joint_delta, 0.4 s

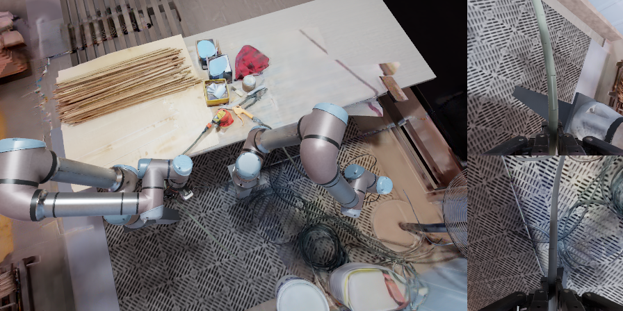R joints -42 -61 109 -117 -86 -205, -200 -752 -27, 29 22 -93, -92 31 -22, 11. L joints -17 -109 133 -91 -106 -124, 0 82 138, -14 43 -89, -33 83 45, 10. Camera -219 -160 1247, 27 -9 -96, -34 -94 0

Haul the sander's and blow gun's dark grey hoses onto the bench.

R514466500494495481490 L547470477555479570490
